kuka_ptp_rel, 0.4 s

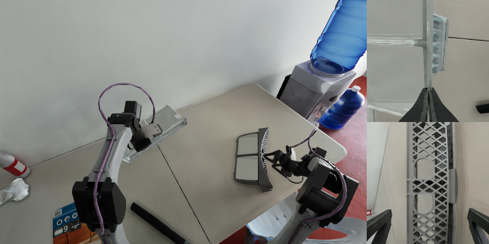R joints -39 123 81 -38 -54 -7, 412 -387 78, 60 56 -57, -15 -62 -77, 89. L joints -2 108 107 -69 3 54, 428 205 218, 33 -7 -94, -80 -55 -24, 2. Camera -42 17 874, 67 2 -74, 0 -100 -2

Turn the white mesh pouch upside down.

R: GRIP(89.1)
L: PTP_REL {A1 -6.11, A2 -8.06, A3 -14.75, A4 22.47, A5 -2.80, A6 -34.45}
L: GRIP(0.0)
